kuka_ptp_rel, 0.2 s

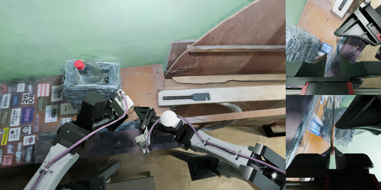R joints 45 87 32 35 -18 -83, 292 3 139, 43 85 -32, 35 17 92, 14. L joints -34 83 66 -35 18 23, 280 78 166, 31 -58 -75, -89 -46 -2, 43. Camera 149 -2 814, 30 -5 -95, -18 -98 0

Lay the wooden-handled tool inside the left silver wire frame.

R: PTP_REL {A1 0.02, A2 0.19, A3 -0.06, A4 0.25, A5 0.05, A6 0.01}
R: GRIP(0.0)
L: PTP_REL {A1 -0.06, A2 -0.02, A3 -0.62, A4 0.45, A5 -0.08, A6 -0.01}
L: GRIP(44.0)
